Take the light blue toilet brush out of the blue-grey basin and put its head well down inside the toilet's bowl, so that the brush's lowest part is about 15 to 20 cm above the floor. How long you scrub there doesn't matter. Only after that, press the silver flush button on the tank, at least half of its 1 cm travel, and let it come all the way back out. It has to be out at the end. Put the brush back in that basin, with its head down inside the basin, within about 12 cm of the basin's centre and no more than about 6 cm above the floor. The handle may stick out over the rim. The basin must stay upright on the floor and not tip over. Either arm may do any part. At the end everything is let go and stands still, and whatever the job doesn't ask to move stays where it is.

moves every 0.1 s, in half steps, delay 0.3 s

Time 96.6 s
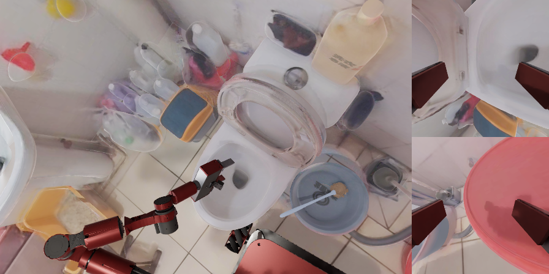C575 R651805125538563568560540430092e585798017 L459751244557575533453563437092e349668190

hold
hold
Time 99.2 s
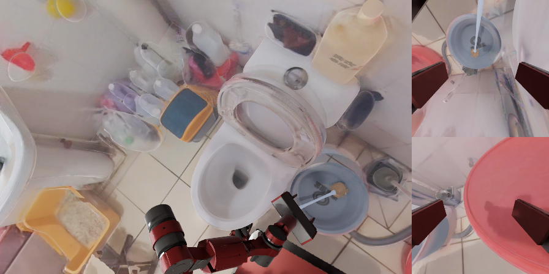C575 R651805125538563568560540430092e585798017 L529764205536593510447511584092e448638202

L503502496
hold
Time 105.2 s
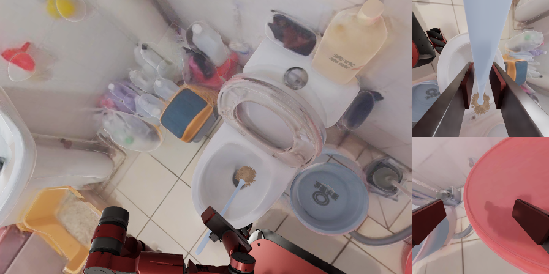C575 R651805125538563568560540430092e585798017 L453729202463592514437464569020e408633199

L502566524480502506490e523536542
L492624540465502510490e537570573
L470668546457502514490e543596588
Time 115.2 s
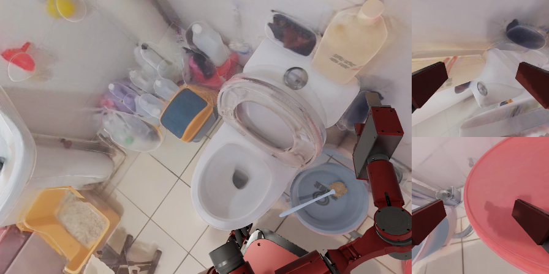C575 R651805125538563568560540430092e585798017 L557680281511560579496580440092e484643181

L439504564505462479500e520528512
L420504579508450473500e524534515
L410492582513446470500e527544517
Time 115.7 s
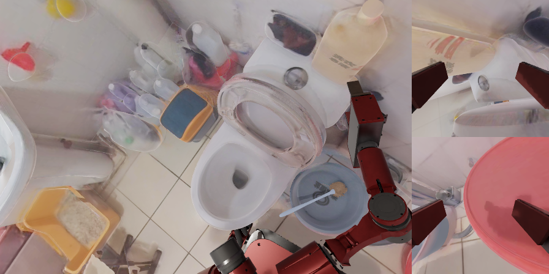C575 R651805125538563568560540430092e585798017 L547679291501557582518581444092e486647183

L443482542517466477500e517534511
L468488524511480487500e512524509
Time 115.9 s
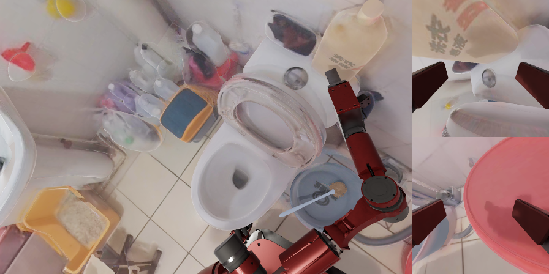C575 R651805125538563568560540430092e585798017 L538677299491553585538580454092e489652185

L489498508504492495500e504508503
hold
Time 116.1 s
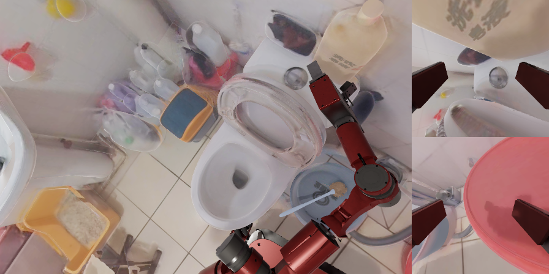C575 R651805125538563568560540430092e585798017 L530675305483548586553578467092e491655186

hold
hold
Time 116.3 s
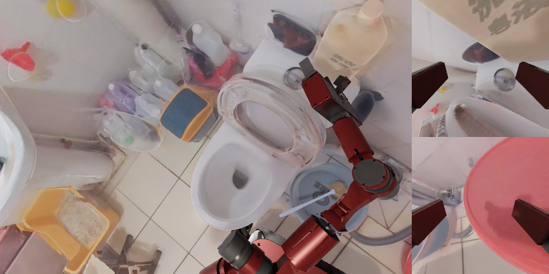C575 R651805125538563568560540430092e585798017 L528674307480546587558577473092e492658187

hold
L494518514501504515500e508514502
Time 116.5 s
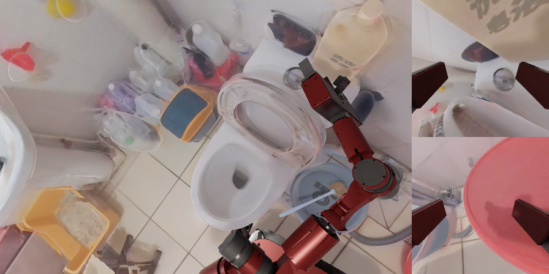C575 R651805125538563568560540430092e585798017 L528675307479546586558577473092e492658187

L486558542503510553500e526560515
L485588556503514578500e538602525
L494580540503512564500e530588518
L501536515501506527500e514536504
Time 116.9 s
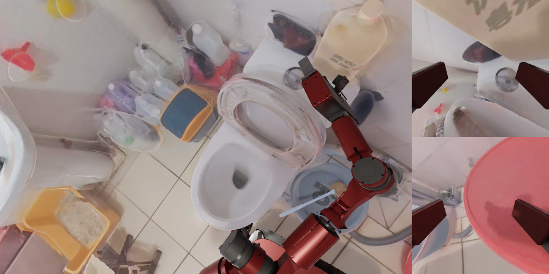C575 R651805125538563568560540430092e585798017 L527677310477542587549583473092e494662188

L501506502
L500500500
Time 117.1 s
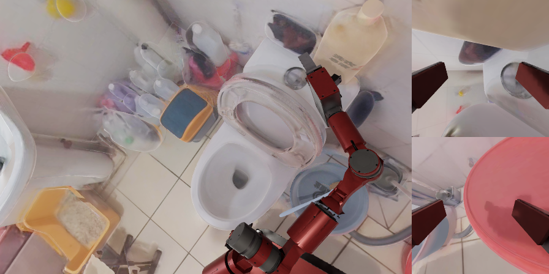C575 R651805125538563568560540430092e585798017 L525690316469533589518594471092e498672190

hold
hold
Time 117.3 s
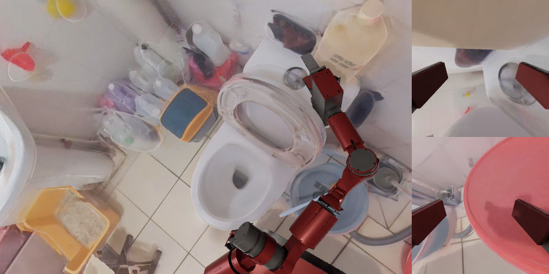C575 R651805125538563568560540430092e585798017 L526689316470532590514595471092e499674190

hold
hold
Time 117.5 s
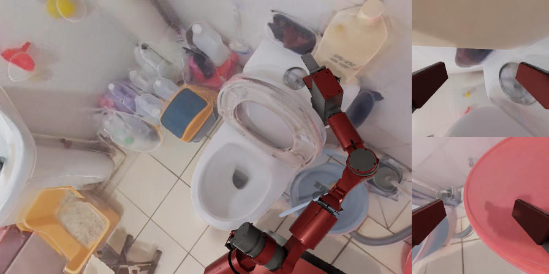C575 R651805125538563568560540430092e585798017 L526689316470531590515595472092e499674190

L500504500
L498508501
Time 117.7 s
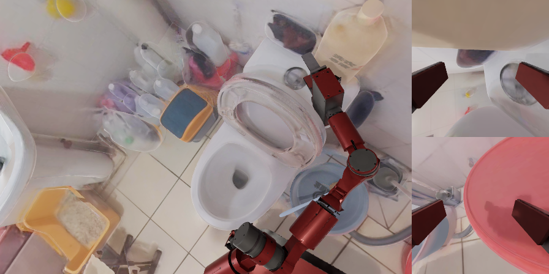C575 R651805125538563568560540430092e585798017 L526689316470531590515595472092e499674190

L498508501
L501506502497500499500e498508505
L501508502e498510508
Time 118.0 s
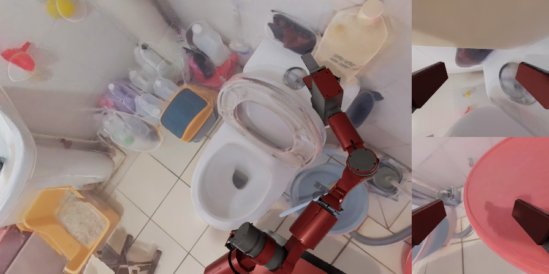C575 R651805125538563568560540430092e585798017 L525690316469532590515595471092e499674190

L500510500
L500506500
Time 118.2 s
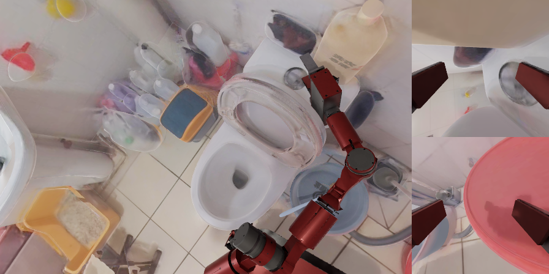C575 R651805125538563568560540430092e585798017 L526689316470532590515595471092e499674190

L500504500
L500506500497500499500
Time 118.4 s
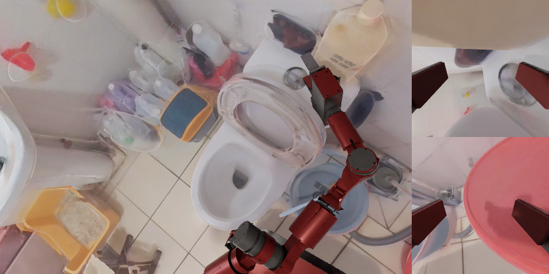C575 R651805125538563568560540430092e585798017 L526690316470533590515594471092e499675191

L500504500
L500506500
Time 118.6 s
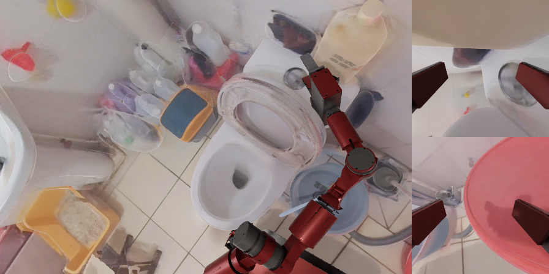C575 R651805125538563568560540430092e585798017 L525691317470533590515594471092e499675191

L500506500
L500506500
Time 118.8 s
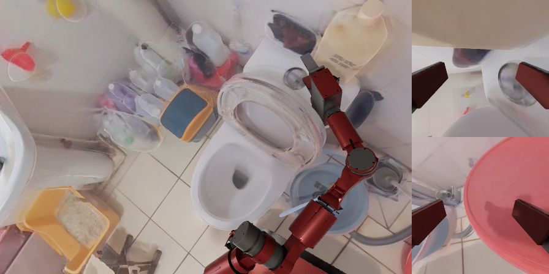C575 R651805125538563568560540430092e585798017 L526691316470533589515594470092e499675191

L500504500497500499500
L501506502
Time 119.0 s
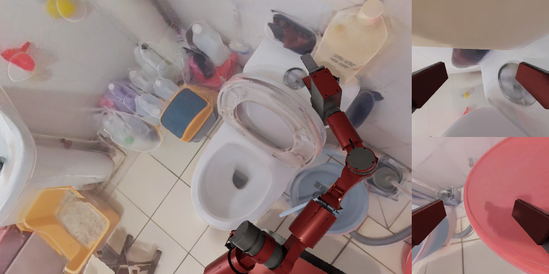C575 R651805125538563568560540430092e585798017 L526692317470534589516594470092e499675191

L501508502
L500506500
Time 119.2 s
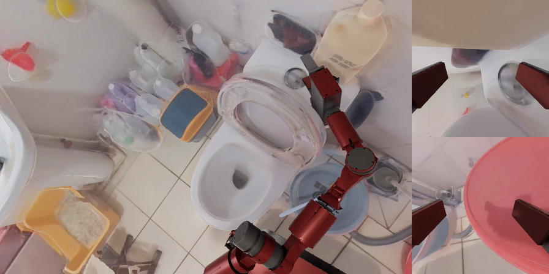C575 R651805125538563568560540430092e585798017 L526692317470534589515594469092e498675191

L500504500
hold
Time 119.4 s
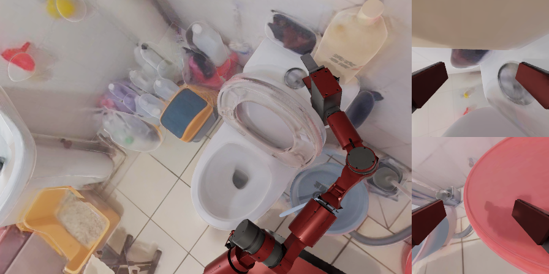C575 R651805125538563568560540430092e585798017 L526692317470534589515594469092e498676192

L500504500
hold
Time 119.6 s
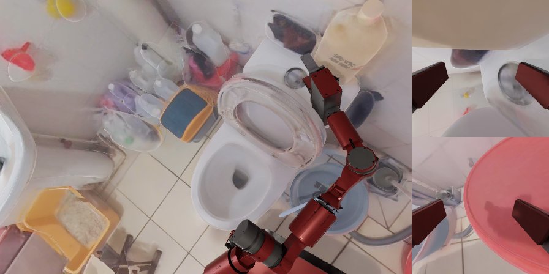C575 R651805125538563568560540430092e585798017 L526692317470534589515594469092e498676191

hold
L499492498502500499500
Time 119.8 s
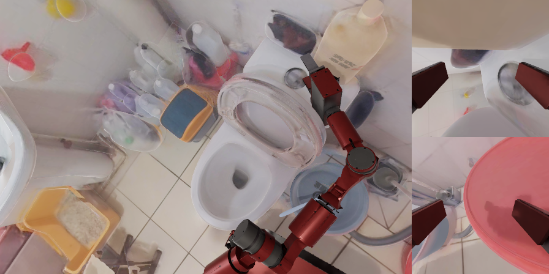C575 R651805125538563568560540430092e585798017 L526692317470534589515594469092e498676192

L501480497504500500500
L501474497506500503500
L501478497
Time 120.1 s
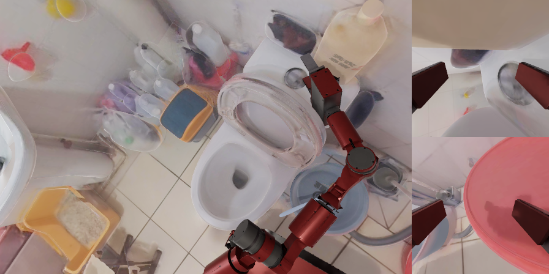C575 R651805125538563568560540430092e585798017 L526692317470534589515594469092e498675191

L502490499
L500498500
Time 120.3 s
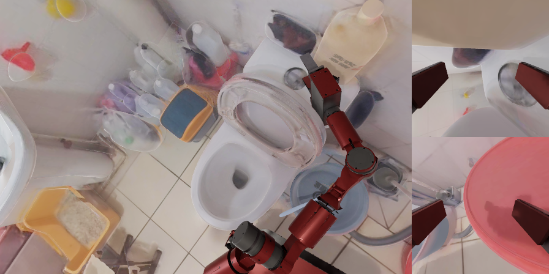C575 R651805125538563568560540430092e585798017 L525690317470533590516594471092e499674191

hold
hold
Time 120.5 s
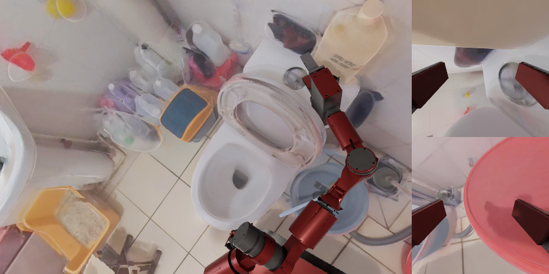C575 R651805125538563568560540430092e585798017 L525689316470532590515595471092e499674190

hold
L507490492502498495500e500494496
